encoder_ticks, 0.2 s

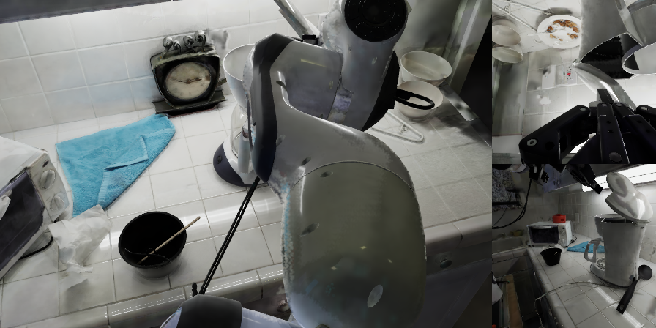R joints 2 -33 -39 -132 -12 153 -10, 451 -377 410, 70 -28 -65, 38 93 1, 0. Camera -209 3 908, 65 -21 -73, -31 -95 0
2071,1670,1599,547,1908,3791,1935,0

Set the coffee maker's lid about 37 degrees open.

2212,1720,1474,655,1980,3740,1804,0
